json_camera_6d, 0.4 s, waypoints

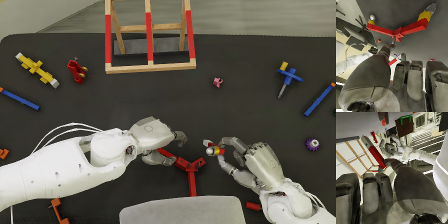R 132 100 873, -87 -26 42, -22 97 14, 11, tips -45 -82 193, -43 -99 193, -28 -73 100, -8 -77 94, 10 -85 84. L 21 107 927, 44 41 80, 44 -87 21, 30, tips -50 73 194, -48 111 193, -28 77 99, -7 79 94, 11 85 83. Camera 1015, 0 -32 -95
{"right": {"position": [0.132, 0.100, 0.873], "rotation": [0.444, -0.025, 0.895, -0.220, 0.966, 0.136], "gripper": 0.011, "thumb": [-0.045, -0.082, 0.193], "index": [-0.043, -0.099, 0.193], "middle": [-0.028, -0.073, 0.100], "ring": [-0.008, -0.077, 0.094], "little": [0.010, -0.085, 0.084]}, "left": {"position": [0.021, 0.107, 0.927], "rotation": [-0.782, -0.258, 0.567, 0.438, -0.875, 0.206], "gripper": 0.030, "thumb": [-0.050, 0.073, 0.194], "index": [-0.048, 0.111, 0.193], "middle": [-0.028, 0.077, 0.099], "ring": [-0.007, 0.079, 0.094], "little": [0.011, 0.085, 0.083]}}

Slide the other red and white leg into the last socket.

{"right": {"position": [0.171, 0.099, 0.872], "rotation": [0.496, -0.019, 0.868, -0.200, 0.970, 0.135], "gripper": 0.000, "thumb": [-0.045, -0.081, 0.193], "index": [-0.043, -0.099, 0.193], "middle": [-0.028, -0.073, 0.099], "ring": [-0.008, -0.077, 0.094], "little": [0.010, -0.085, 0.084]}, "left": {"position": [0.031, 0.120, 0.948], "rotation": [-0.892, -0.334, 0.304, 0.444, -0.768, 0.461], "gripper": 0.034, "thumb": [-0.050, 0.072, 0.195], "index": [-0.048, 0.111, 0.193], "middle": [-0.028, 0.077, 0.099], "ring": [-0.007, 0.079, 0.094], "little": [0.011, 0.085, 0.083]}}
